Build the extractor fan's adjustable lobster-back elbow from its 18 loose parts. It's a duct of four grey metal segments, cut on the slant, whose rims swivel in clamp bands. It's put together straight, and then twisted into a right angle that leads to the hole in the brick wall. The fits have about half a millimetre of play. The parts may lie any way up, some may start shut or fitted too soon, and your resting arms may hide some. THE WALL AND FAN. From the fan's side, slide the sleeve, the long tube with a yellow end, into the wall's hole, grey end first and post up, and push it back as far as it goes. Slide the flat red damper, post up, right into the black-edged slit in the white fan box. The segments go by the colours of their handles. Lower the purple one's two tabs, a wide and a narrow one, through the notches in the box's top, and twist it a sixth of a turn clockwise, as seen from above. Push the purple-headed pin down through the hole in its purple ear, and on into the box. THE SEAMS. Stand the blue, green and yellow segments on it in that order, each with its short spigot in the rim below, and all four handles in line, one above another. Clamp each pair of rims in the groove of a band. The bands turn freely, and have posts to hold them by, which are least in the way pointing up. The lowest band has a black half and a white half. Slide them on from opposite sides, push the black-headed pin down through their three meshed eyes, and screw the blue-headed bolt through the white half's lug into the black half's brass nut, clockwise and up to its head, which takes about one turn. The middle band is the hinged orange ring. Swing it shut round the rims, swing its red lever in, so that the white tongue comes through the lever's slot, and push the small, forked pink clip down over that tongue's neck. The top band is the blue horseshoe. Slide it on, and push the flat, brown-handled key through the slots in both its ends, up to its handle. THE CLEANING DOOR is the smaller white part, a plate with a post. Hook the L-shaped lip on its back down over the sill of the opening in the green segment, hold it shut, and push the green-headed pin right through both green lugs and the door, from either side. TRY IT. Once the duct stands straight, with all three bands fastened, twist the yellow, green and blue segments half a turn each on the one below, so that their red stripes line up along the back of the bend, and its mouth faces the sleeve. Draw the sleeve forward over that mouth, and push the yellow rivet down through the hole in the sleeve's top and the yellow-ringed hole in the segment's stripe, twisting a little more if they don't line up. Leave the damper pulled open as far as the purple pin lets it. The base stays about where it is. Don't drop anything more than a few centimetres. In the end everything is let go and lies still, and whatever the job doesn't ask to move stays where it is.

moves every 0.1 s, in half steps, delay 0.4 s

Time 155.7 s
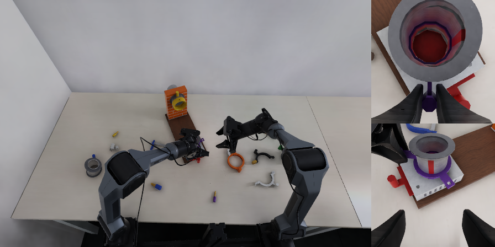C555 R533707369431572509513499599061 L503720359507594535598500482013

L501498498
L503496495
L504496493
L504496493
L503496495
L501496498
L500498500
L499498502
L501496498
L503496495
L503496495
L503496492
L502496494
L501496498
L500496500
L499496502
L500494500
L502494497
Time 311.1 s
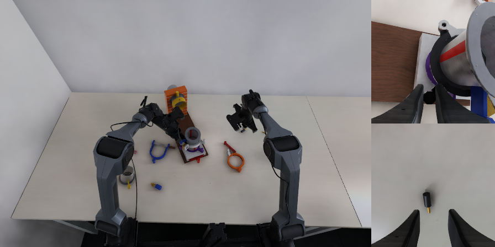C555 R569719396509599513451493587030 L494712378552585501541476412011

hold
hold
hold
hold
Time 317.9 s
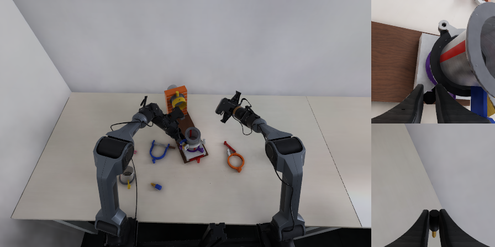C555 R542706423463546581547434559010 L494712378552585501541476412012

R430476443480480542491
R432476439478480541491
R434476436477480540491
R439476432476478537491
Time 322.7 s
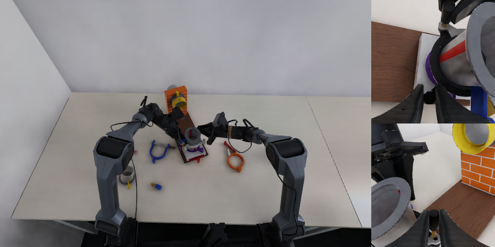C555 R512705383411531533540519590010 L494712378552585501541476412012

hold
hold
R502498501502504501491
R503498499
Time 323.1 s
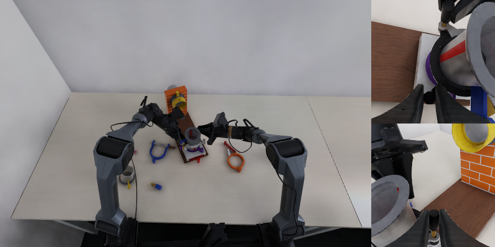C555 R512706383411531533539519590010 L494712378552585501541476412012

R502500497501506503491
R502504497498504503491
R500508496
R500510496
R500512493
R499512494
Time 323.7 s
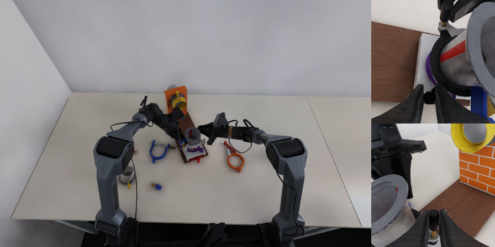C555 R512706383411531534541518590010 L494712378552585501541476412012

R500512496
R500510496
R500510496
R499512494
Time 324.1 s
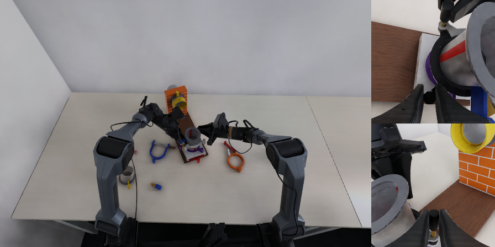C555 R512706383411530534541517590010 L494712378552585501541476412012

R499510494
R500510496
R499508497
R499504497
R499504497
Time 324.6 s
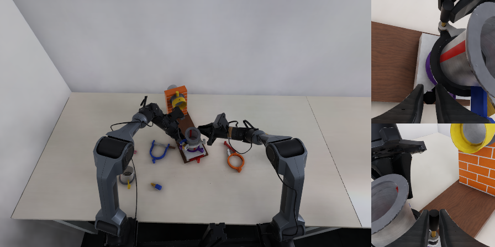C555 R512706383411530535541518589010 L494712378552585501541476412012

R499504497
hold
hold
R499504497
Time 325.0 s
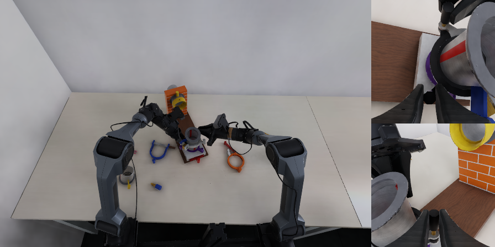C555 R512707383411530535541519589010 L493712378552585501541476412012

hold
R500498500
R500498500
hold
R500502500
R500504500500500500491
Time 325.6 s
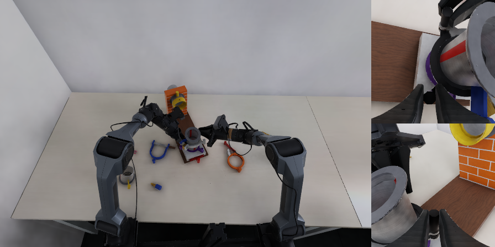C555 R513708383411531535541519589010 L493712378552585501541476412012

R499504497
R499506497
R499508497498500499491
R500510496
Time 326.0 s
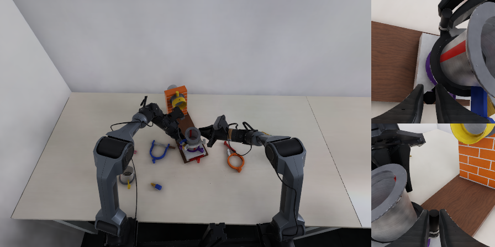C555 R513709382411531535541519589010 L493712378552585501541476412012

R500510496
R501510498
R502510497
R502510497
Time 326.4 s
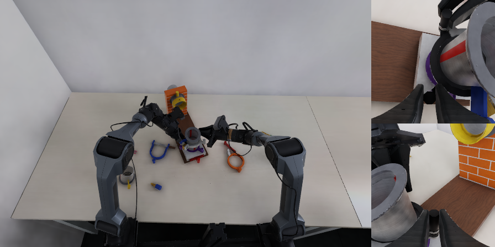C555 R513709382411530535542519589010 L494712378552585501541476412012

R499510497
R499508497
R501508498
R501508498
R501508498
R501508498
R501506498
R501506498
R501506498
R501506498
R501506498
R500502500
R502498501499498502491
R501496503
R500492504501496503491
R500492504501496503514
R499492502502496501510
R499492502500498500506
R498478506
R498478506
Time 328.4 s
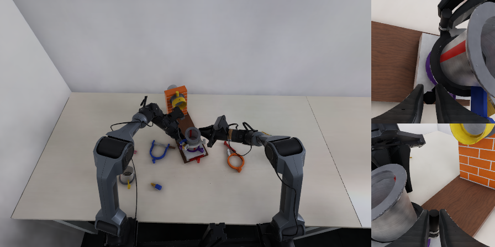C555 R513710382411530533540520589016 L494712378552585501541476412012

R498476506
R498478506506498502500
R498480506506500502500
R498480506
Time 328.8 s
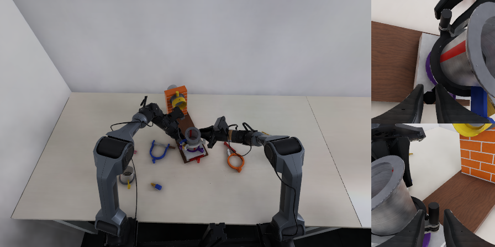C555 R513711382411531533540521589020 L494712378552585501541476412012

R498482506
R500484504
R500488504
R498490503
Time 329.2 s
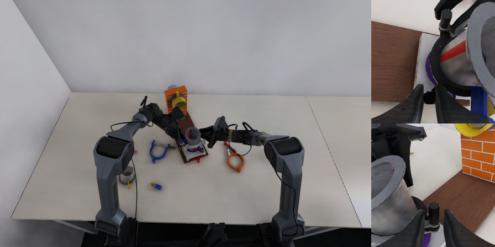C555 R513711382411531532540521589020 L494712378552585501541476412012

R498494503
R499496502
hold
hold
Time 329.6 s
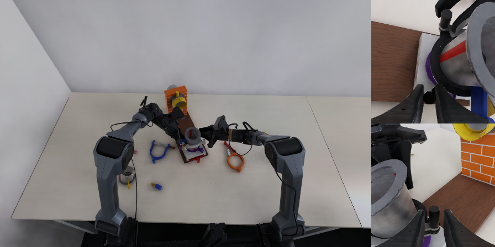C555 R513710382411531533540520590020 L494712378552585501541476412012

hold
hold
hold
R523482486498500499500
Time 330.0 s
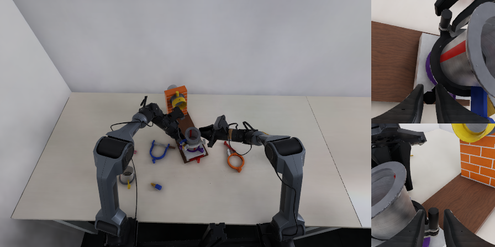C555 R513709382411530533540520590020 L494712378552585501541476412012

R545466474498500496500
R551438454493506488500
R548424441487510480500
R533424426487514475500
R526432419490518475500
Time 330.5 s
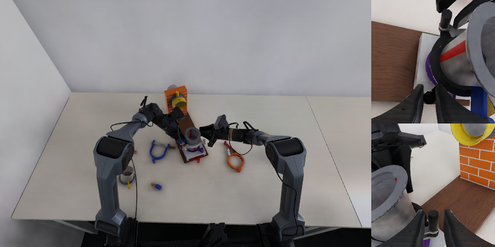C555 R515706382411530534540518590020 L494712378552585501541476412012

R499476421496508481500
R470514426499494487500
R458536437501486491500
R453544443503484495506
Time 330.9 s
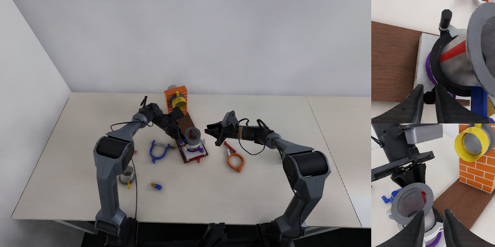C555 R521689372417539539548515586020 L494712378552585501541476412012

R449546446505482496506
R448548447506482499500
R450556444504482498500
R453560441505482496500
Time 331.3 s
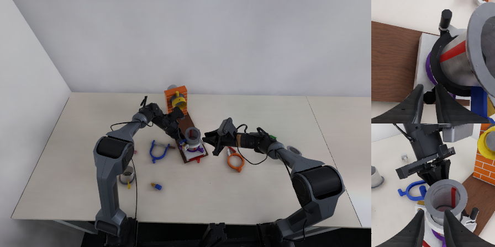C555 R514690360416542534543512590022 L494712378552585501541476412012

R454558439505480496500
R458558437505480496507
R460560433505480496507
R463560433505482496500
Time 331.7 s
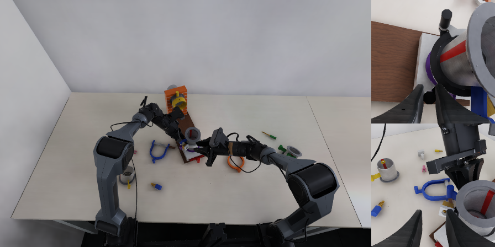C555 R505695351413541527533507594025 L494712378552585501541476412012

R467560429508482495500
R471562427509482494500
R475562429510482492500
R470562433508488491508
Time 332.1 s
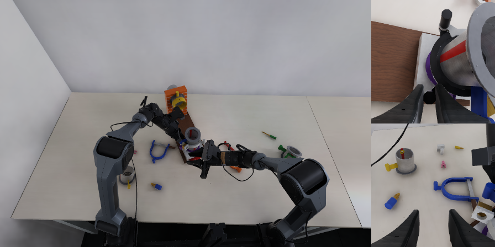C555 R497703339410541518520501598031 L494712378552585501541476412012

R465564437508492491508
R464564441507496490505
R462558459501508491500
R461550475494518491500
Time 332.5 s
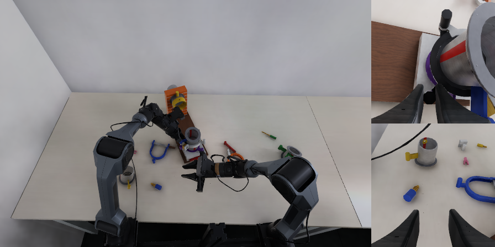C555 R492710330410542513512494599034 L494712378552585501541476412012

R465544487491522492500
R470540495491520492500
R481530500494514494500
R485526497494512494500
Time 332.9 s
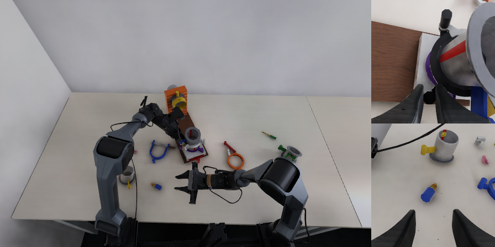C555 R484717322411544515513491599039 L494712378552585501541476412012

R486524496492512495500
R486524496492510495500
R486524496492510495500
R489524495492510495500
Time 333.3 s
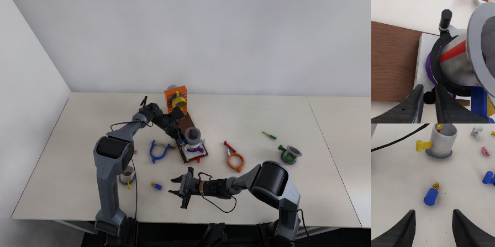C555 R480720321414546523522494597039 L494712378552585501541476412012

R487524494492510495500
R489522495492510495500
R495520497494506494500
R499518497496502495500
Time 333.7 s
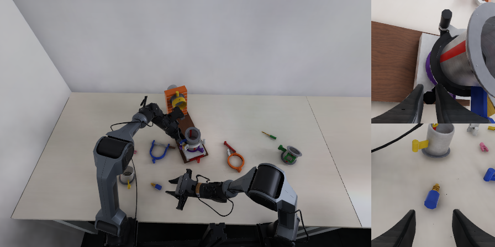C555 R477722320416547526528497596039 L494712378552585501541476412012

R502518497
R502516497
R502516497
R502516497
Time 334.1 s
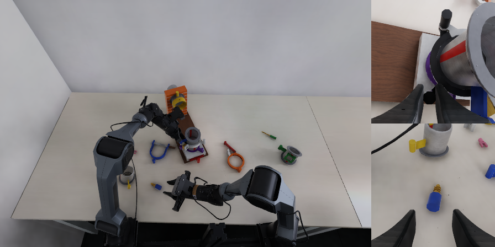C555 R476722320417549529533500595039 L494712378552585501541476412012

R502512497
R501508498
R501504498
hold
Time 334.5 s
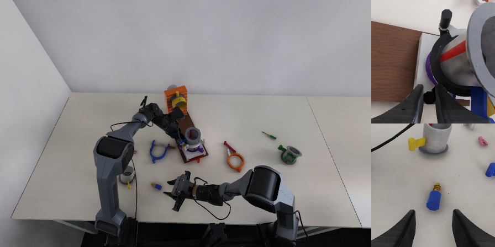C555 R476724320418549528533500595039 L494712378552585501541476412012

hold
hold
R483510504499500502500
R472516510497500505500
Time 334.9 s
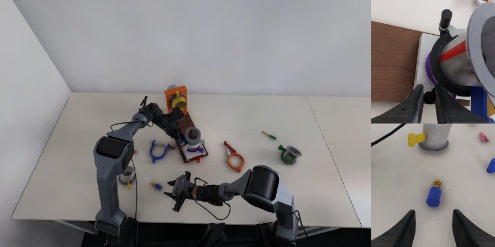C555 R476724320418550528533500595039 L494712378552585501541476412012

R470516509497500505500
R471510508498500506495
R472506506498500506495
R474504507498500506500
R481500504
R483500504
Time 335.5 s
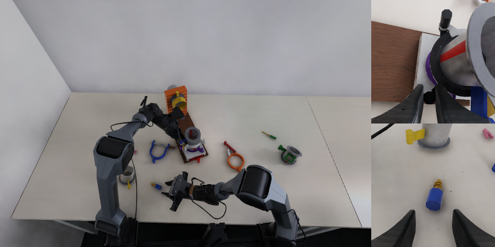C555 R472728321418551527533501595037 L494712378552585501541476412012

R483500504
R482502502
R482502502
R484502502
